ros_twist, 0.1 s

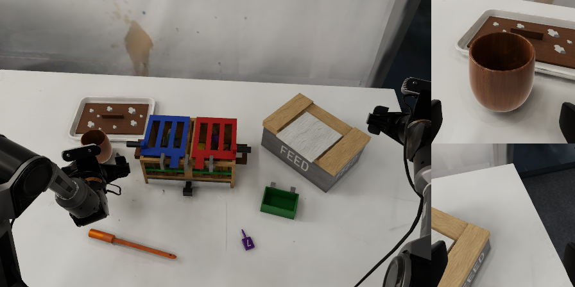R 386 -414 265, 77 -23 -60, -29 -96 0, 98. L 385 278 65, 84 30 -46, 33 -94 -1, 99. Camera -152 -69 821, 63 5 -77, 8 -100 0

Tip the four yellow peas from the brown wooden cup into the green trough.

right_twist: {linear: {x: 0.000, y: 0.001, z: -0.007}, angular: {x: -0.04, y: 0.00, z: 0.00}}
right_gripper: {position: 0.099}
left_twist: {linear: {x: 0.000, y: 0.000, z: 0.000}, angular: {x: 0.00, y: 0.00, z: 0.00}}
left_gripper: {position: 0.099}
